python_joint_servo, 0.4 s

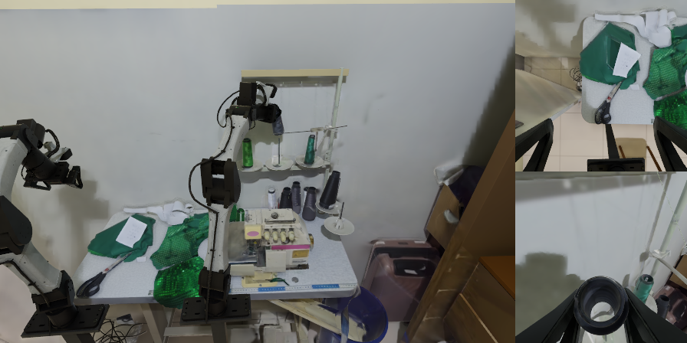R joints -18 114 135 -35 24 5, 507 -452 546, 73 -65 -22, -67 -75 1, 40. L joints 13 78 98 -85 6 12, 273 265 396, 44 -1 -90, -1 -100 1, 98. Camera -509 -311 886, 86 -6 -51, -8 -100 -1
right.servo_j([-0.308, 1.985, 2.352, -0.616, 0.412, 0.091])
right.gripper.move(0.040)
left.servo_j([0.232, 1.362, 1.713, -1.482, 0.113, 0.211])
left.gripper.move(0.098)

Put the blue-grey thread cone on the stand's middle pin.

right.servo_j([-0.323, 2.005, 2.350, -0.691, 0.379, 0.125])
right.gripper.move(0.034)
